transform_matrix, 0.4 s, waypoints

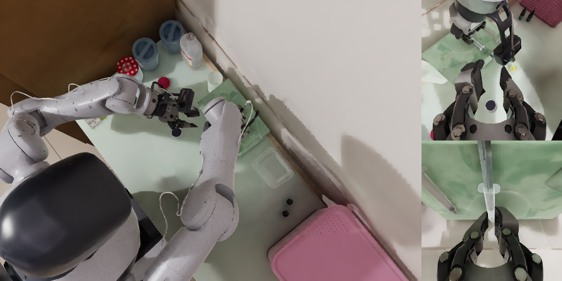R 554 18 143, 34 0 -94, 2 100 1, 9. L 415 85 235, 51 -68 -52, -76 -65 10, 23. Camera 291 -147 1471, 10 12 -99, 78 -63 0
right matrix: -0.940 0.023 0.340 0.554 0.024 1.000 -0.001 0.018 -0.340 0.008 -0.941 0.143; gripper: 0.009
left matrix: 0.405 -0.757 0.513 0.415 -0.342 -0.645 -0.683 0.085 0.848 0.101 -0.520 0.235; gripper: 0.023

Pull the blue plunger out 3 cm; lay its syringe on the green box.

right matrix: -0.940 0.024 0.341 0.554 0.025 1.000 -0.001 0.018 -0.340 0.008 -0.940 0.133; gripper: 0.000
left gripper: 0.024
